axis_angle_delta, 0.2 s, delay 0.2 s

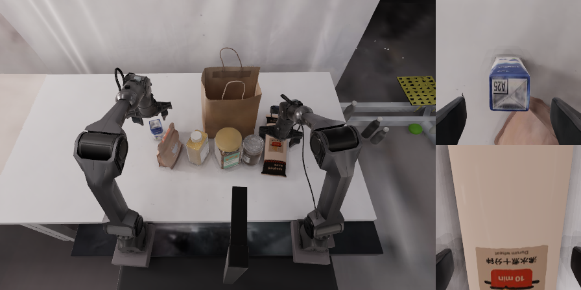R 350 -216 26, 4 0 -100, -16 -99 -1, 101. L 384 258 135, 17 5 -98, 28 -96 0, 71. Camera -183 14 900, 51 0 -86, 0 -100 0

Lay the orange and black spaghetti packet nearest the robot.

right position: -0.3 0.1 -1.6; rotation: -0.13 0.61 0.78 0.5; gripper: 10.2
left position: 0.0 0.0 0.0; gripper: 7.2
